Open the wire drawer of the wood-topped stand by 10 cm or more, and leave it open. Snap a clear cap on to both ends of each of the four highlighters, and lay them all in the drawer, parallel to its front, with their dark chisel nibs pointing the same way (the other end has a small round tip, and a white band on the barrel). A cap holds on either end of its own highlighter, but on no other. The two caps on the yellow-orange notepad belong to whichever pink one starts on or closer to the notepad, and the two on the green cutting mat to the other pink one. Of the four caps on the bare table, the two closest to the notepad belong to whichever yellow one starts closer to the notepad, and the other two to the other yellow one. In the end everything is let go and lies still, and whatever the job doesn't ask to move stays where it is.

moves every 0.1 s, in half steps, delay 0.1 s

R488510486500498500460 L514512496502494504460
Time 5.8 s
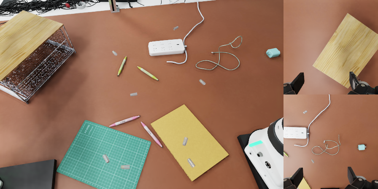C558 R594557433500600495599500512089e605508321 L326559408501600503599498515088e343509289

R477518471500494500460 L530524491504490508460
R460530453502490501460 L551542484507482513460
R450536438502488501464 L567552477511478519461
R454532436504488501474 L564546471511478519471
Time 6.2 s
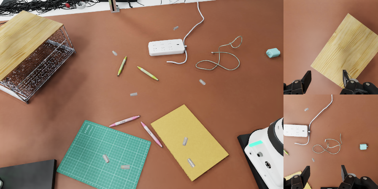C558 R590560431501600493599500515061e605508319 L330563408499600504598500519060e344509287

R455534428504488501484 L564548464512476520481
R454536426506488502494 L563548463515474520491
R451540420506486502500 L564554461517472521500
R462532435506490502500 L549542467515478517500
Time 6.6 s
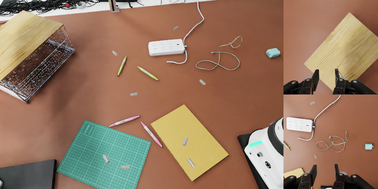C558 R583566422501600493598501522040e605506311 L340571406490599507595508530035e347507280

R461534433506488502500 L550542468515478517500
R458536434505488504500 L552544470516476518500
R450540428505486504500 L559550470518474519500
R460532441505488504500 L548538474516480515500
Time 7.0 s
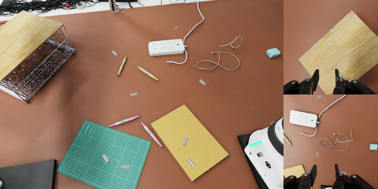C558 R576571414501600494596500528040e606505303 L349579402481598510590513541035e349507275

R457532438505486504500 L551540474519480515500
R457534435505484504500 L551540474520478516500
R449538429503482505500 L558546472522474517500
R459530442505484504500 L549536477519480515500
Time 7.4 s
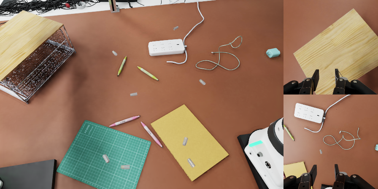C558 R569577405502600494594501535040e607505297 L358586399473595513585517550035e352507272

R457532441505484504500 L551536477520480513500
R456534440505482504500 L552538480522480515500
R448538433503478505500 L559544477525476517500
R459530445503482505500 L549534483520482513500
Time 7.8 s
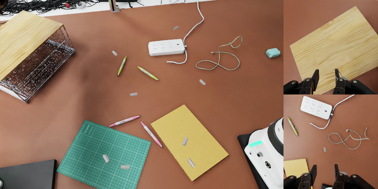C558 R563581398502600494591500541040e608506292 L365592396466593516579518559035e353507271

R457532445503480505500 L554538484521482512500
R455532444505478507500 L557542486524480511500
R447538438505476507500 L564550487526478513500
R457530448503480505500 L556542491520484511500
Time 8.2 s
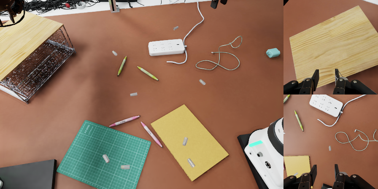C558 R555587390502600495586501551040e609506288 L374599392457588521570518569035e356507271

R457530445505478504500 L560546492521484509500
R454532446503476505500 L560546492523482510500
R446536439503474505500 L566550488526478513500
R457530451503478505500 L556540488520482511500
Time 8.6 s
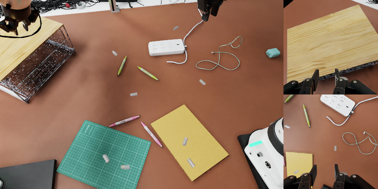C558 R547593382502600495580502560040e610507285 L383607389450583525564515576035e357508276

R457530448503478505500 L558542487520482511500
R454532446503474505500 L560542492521480512500
R447536438503470505500 L567546492526478513500
R458528449503476505500 L561538497521482509500
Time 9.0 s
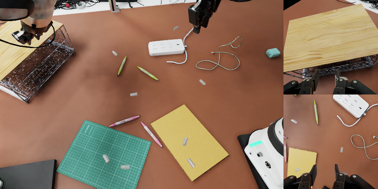C558 R540598374502600496572502569040e611507284 L391614385443577529556511582035e359509283

R457530448503474505500 L546550506521484509500
R458532447503472505500 L529558515522482507500
R452536439503468505500 L518568519525480510500
R461528449502474504500 L515556517519484508500
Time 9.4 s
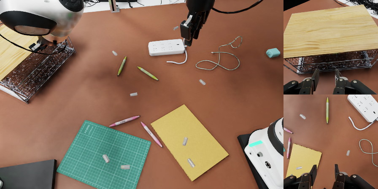C558 R533603366501600496563502578040e611507283 L396623384437571532550505587035e362512293

R460530448502472504500 L500552523513488506500
R457532445501468506500 L484544530509492502500
R453538440501464506500 L469540536507494501500
R448542433501462506500 L463536537507496501500
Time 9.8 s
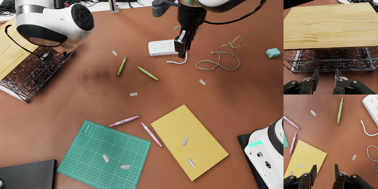C558 R527608358501600497551502586040e612507283 L395632386433568531545503589035e364517302

R448546431501458506500 L466538537507500498500
R452542439499462504500 L471536530507500498500
R452542439499460504500 L473532525505500497500
R450544438499458504500 L475530521505500497500
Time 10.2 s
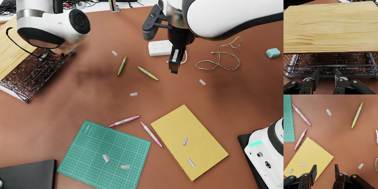C558 R520614348501600498533502594040e612507284 L389637390432567531544503590035e363518306

R455538447499464504500 L482522519505502497500
R455540441499460504500 L488518516505502497500
R453540440499456504500 L490514513505502497500
R460534451499464504500 L494510511507500498500
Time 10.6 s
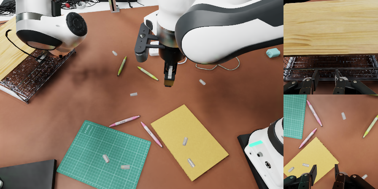C558 R514620339501600498514502599040e610506286 L386641391433567531544503590035e362519308

R457536445498460503500 L497506510507500498500
R452540444499456502500 L500502510507500498500
R461530456499464502500 L501500508505502497500
R458534454500460503500 L501500508505502497500
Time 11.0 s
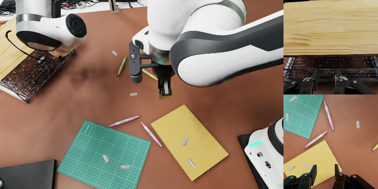C558 R508625330501600498494502600040e607506289 L385642392432567531544503590035e362520308

R452534454500454503500 L501500508505502497500
R444536448500448503500 L501498506
R441540443500444503500 L498498503
R438540443500442503500 L499496502
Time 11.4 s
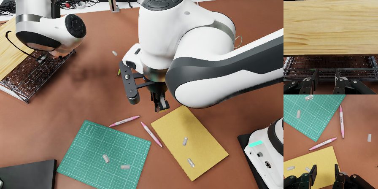C558 R503630322500600498472502596040e603506291 L385642393433567532544501590035e362520308

R437540445499442502500 L498496499
R437538448500442500500 L498494499
R436536449500442500500 L498494499
R436536449499440502500 L498494499
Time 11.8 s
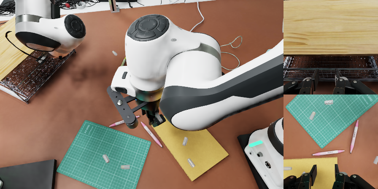C558 R497636313501600499447501585040e596506296 L385643393434567533544500590035e362520308

R437536450499440502500 L498496499
R439534452499442502500
R439534452499442502500
R440532453499442502500
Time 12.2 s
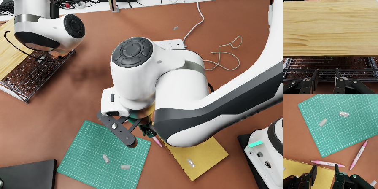C558 R491641307501600499427501568040e589508300 L385642393434567533544500590035e362519308

R440532453499442502500
R452522467497416500500
R464514481496390502500
R474506495496370502500
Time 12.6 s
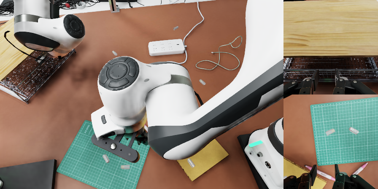C558 R485646299502600500407502536040e581510304 L385642393434567533544500590035e362519308

R480500502498362503500
R482496506499358504500
R483496505499358504500
R473506492500382503500
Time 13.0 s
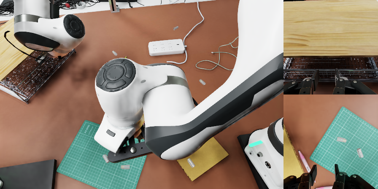C558 R484646299502600499403502477040e579511306 L385642393434567533544500590035e362519308

R462516477500408503500
R453524466499426502500
R448530459496434502500
R448532459496440502500
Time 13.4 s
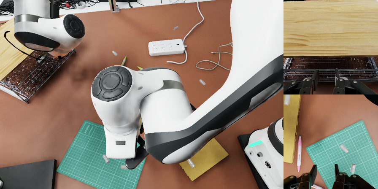C558 R482648296502600501431502428040e576512308 L385642393434567533544500590035e362519308

R450530463496448502500
R456526468496458502500
R461522472497466500500
R466520478499472502500
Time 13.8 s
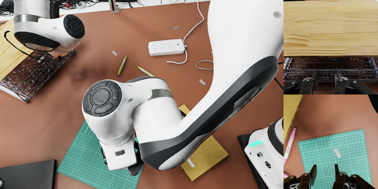C558 R477652291502600501450502413040e570516312 L385642393434567533544500590035e362519308

R471518482499478502500
R473516486499480502500
R476512491499484502500
R478514495499488502500
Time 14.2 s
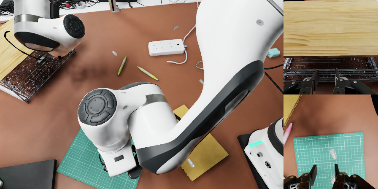C558 R475655289502600501460501409040e566518314 L385642393434567533544500590035e362519308

R481516498499492502500
R483512499
R483508499
R483504499
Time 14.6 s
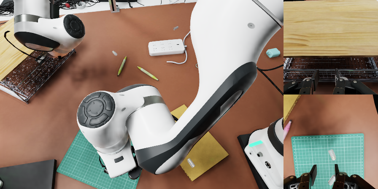C558 R475657288502600500462501407040e565520315 L385642393434567533544500590035e362519308

R482502501
R486502502
R492502501
R496500499
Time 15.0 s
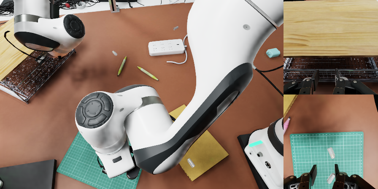C558 R473657288501600500463501407040e564520315 L385642393434567533544500590035e362519308

hold
hold
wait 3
R505516494 L488514509
R508534486 L473526515
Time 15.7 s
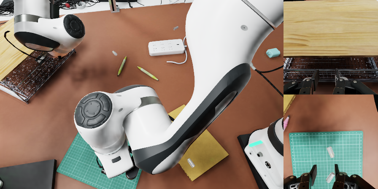C558 R472657288501600500464501407040e563521315 L385642393434567533544500590035e362519308

R513558477 L459538523
R515574471500502500500 L448546530
R516578477 L445546531
R514572483 L444544529
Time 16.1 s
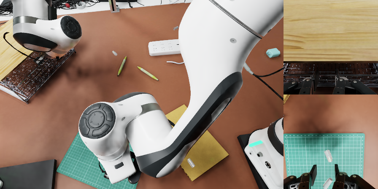C558 R473664286501600501466501406040e560523316 L380647395434568532544501590035e361521310

R510554490 L452538526
R504538495 L457532522
R500520497 L472522516
R497508498 L483516509
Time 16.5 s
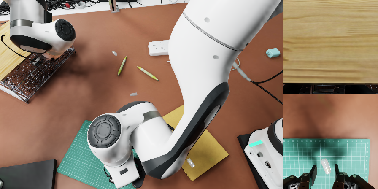C558 R475673284502600500466501406040e555528317 L372652399434568531544502590035e359523314

R495500496 L498508503
R495498496 L508504499507500501500
L518500494507500501500
L529500490507500501500
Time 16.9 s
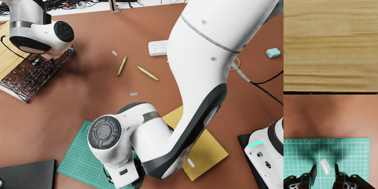C558 R475673284501600501465501406040e554528317 L371654399434568531544502590035e359524315

L542498482506500502500
L553498475
L567498467
L578498460
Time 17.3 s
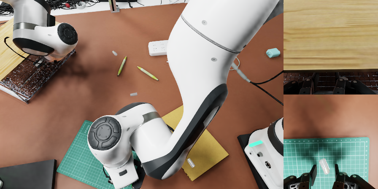C558 R474673284501600501464501407040e554528316 L375654398434568532545501589035e360524315

L587498454
L591500452
L594500452
L589502455
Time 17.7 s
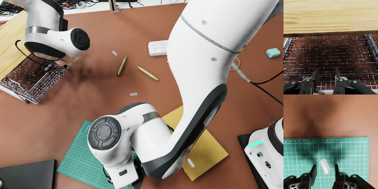C558 R474673284501600501464501407040e554528316 L388654392434568533546501589035e365525314

L567502467
L556502471503494500500
L547502476503494500500
L542502479503494500500
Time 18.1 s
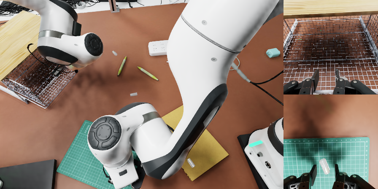C558 R474673284501600501464501407040e554528316 L398654386435568534546501589035e369526315

L535502482503494502500e527512501
L532500482503494502500e526512500
L528500484503494502500
L524500486503496502500
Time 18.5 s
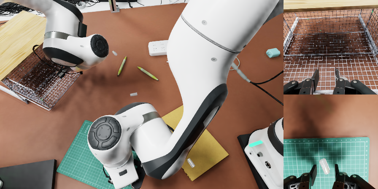C558 R474673284501600501464501407040e554528316 L403654384435568533546501589035e371527314

L521500486503494502500
L515500491503494502500
L515500491503494502500
L516500490503494502500
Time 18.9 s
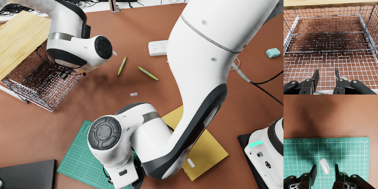C558 R474673284501600501464501407040e554528316 L406654383435568534546501589035e373528314

L513500490503494502500
L512500491503494502500
L508500493503494502500e515504497
L505500494503494502500e515504497
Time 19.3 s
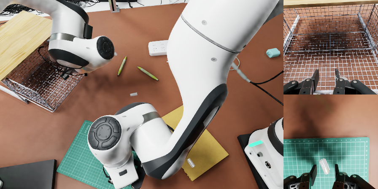C558 R475673284501600501464501407040e554528316 L407654382435568533546501589035e373528314

L504500495503496502500
L504500495
L502500497
hold
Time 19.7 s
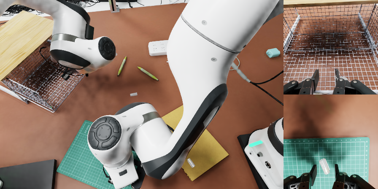C558 R475673284501600501464501407040e554528316 L408654382434567533545501589035e375528314

hold
hold
hold
R502504501
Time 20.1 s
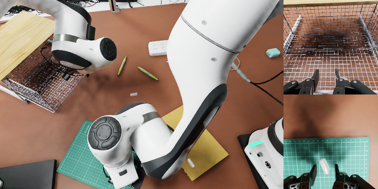C558 R475673284501600501464501407040e554528316 L408654382433567533545500590035e375529314

R502508501
R502510501
R502512501
R500510500
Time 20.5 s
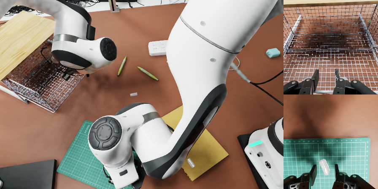C558 R475674284501600500464501407040e554529317 L408654382433567533544500590035e376529314

R500510500
R500506500
R497506500
R497504500
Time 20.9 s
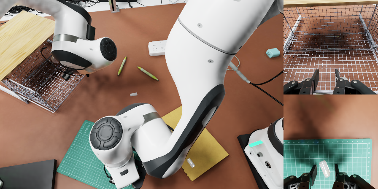C558 R475676284501600500465501406040e553529317 L408654382433567533544500590035e376529314

R497504500
R497504500
R497504498
R497504498
R497504498
R497504498
R497506498
R500500500500500500500
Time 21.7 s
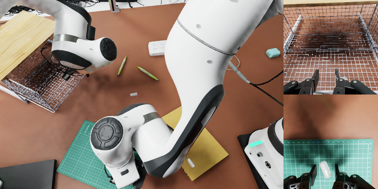C558 R475676284501600500465501406040e553530317 L408654382433567533544500590035e376529314

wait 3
R498496499
R497494498
R497494498500502500460
R497494498500502500460
R498494499500502500463
R500496497500502500473
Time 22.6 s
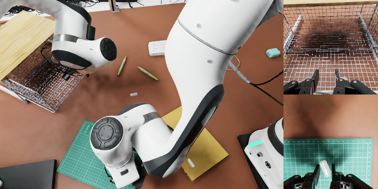C558 R475676284501600500465501406027e553529317 L408654382433567533544500590035e376529314

R500496497500502500482
R500496497500502500487
R500496497500502500488
R500496497500502500488
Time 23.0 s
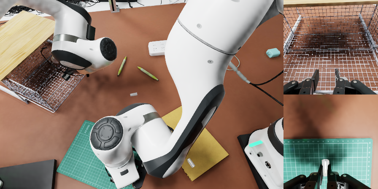C558 R475676284501600500465501406013e553529317 L408654382433567533544500590035e376529314

hold
hold
hold
hold
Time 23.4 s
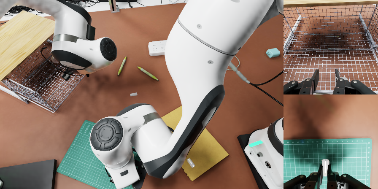C558 R475676284501600500464500407013e553529317 L408654382433567533544500590035e376529314

R500476500
R500456500
R503430515502510501490
R512412533504520501490
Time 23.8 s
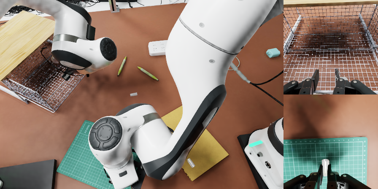C558 R474673282500600499462499407013e554528316 L408654382433567533544500590035e376529314

R519424540506518499490
R532438563507526501490
R542452579507532501490
R543466578507532501490 Le507496491
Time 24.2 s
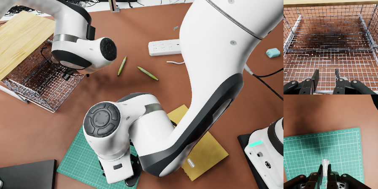C558 R472663286498600499454498411013e560523315 L408654382433567533544500590035e376529314

R544470586506536502490 Le509496489
R545474589505538504490
R539478579503534505490 L502496497
R539478587505536507490 L504496495
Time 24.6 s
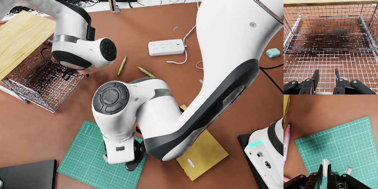C558 R476658298497600502437500422013e568518314 L407655382433566533544500590035e376529314

R539478589504540508490 L504496495
R536480580504536508490 L502496497
R537480585504536508490
R539478589504538508490
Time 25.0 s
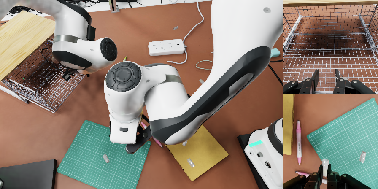C558 R479656310494600504423498436013e573515314 L408654382433567533544500590035e377528313

R536480580502534507490
R537480585502536507490 L496500499
R537478588504540508490 L496500499
R535482579504536508490
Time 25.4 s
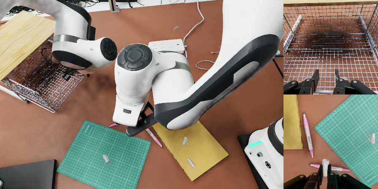C558 R482653320492600505414496449013e577513313 L408654382433567533544500590035e377528313

R535480581502536507490 L497484500e502488481
R537480585501538508490 L497466500e498480473
R533482577501534508490 L499458502
R535482581501536508490 L505436497503496492500
